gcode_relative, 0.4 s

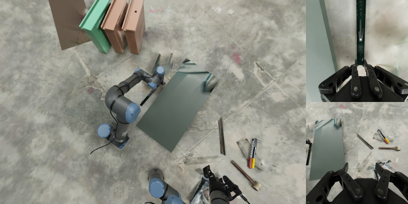R 368 -400 465, 46 -3 -89, -2 -100 2, 87. L 679 308 21, 3 0 -100, -9 100 0, 24. Camera 304 33 1230, 14 14 -98, 70 -71 0

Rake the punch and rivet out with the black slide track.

T1 G91 G1 X0.6 Y-12.4 Z21.0
T2 G91 G1 X-0.5 Y0.1 Z9.6 A0.1 B0.6 C0.6 S0.1
